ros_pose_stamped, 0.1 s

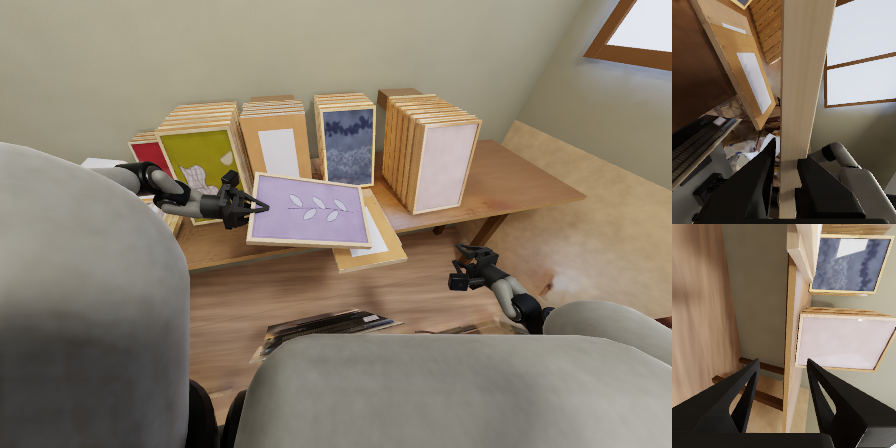R 452 -310 29, 89 31 -33, 32 10 94, 58. L 465 237 192, 16 -96 -23, -18 -26 95, 18. Base. Camera 66 59 553, 70 0 -71, 0 -100 0
right_pose: {position: {x: 0.4523, y: -0.3097, z: 0.0294}, orientation: {x: 0.475, y: 0.663, z: 0.472, w: 0.333}}
right_gripper: {position: 0.0582}
left_pose: {position: {x: 0.4651, y: 0.2374, z: 0.1924}, orientation: {x: 0.784, y: -0.022, z: 0.117, w: 0.610}}
left_gripper: {position: 0.0178}
base: {forward: 0.0000, left: 0.0000, turn_left: 0.000}

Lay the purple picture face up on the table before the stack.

right_gripper: {position: 0.0596}
left_pose: {position: {x: 0.4624, y: 0.2343, z: 0.1791}, orientation: {x: 0.747, y: 0.016, z: 0.148, w: 0.648}}
left_gripper: {position: 0.0000}
